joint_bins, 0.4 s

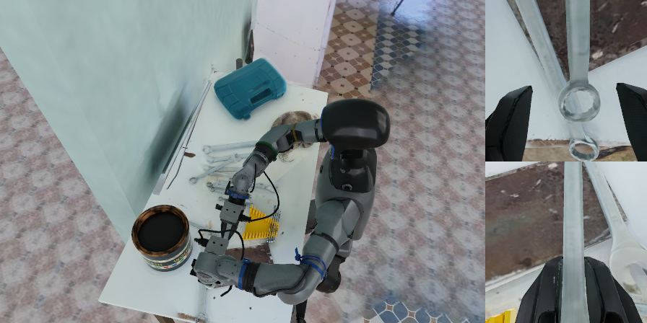R joints -75 -12 62 15 43 41 22, 277 142 54, 10 72 -68, 99 -4 11, 14. L joints -66 86 -67 14 -13 0 -73, 284 270 68, 10 -18 -98, -99 5 -11, 54. Camera 121 562 980, 15 -59 -79, -97 -24 0

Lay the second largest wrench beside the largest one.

112 148 123 151 130 132 130 0 128 128 128 128 128 128 128 170
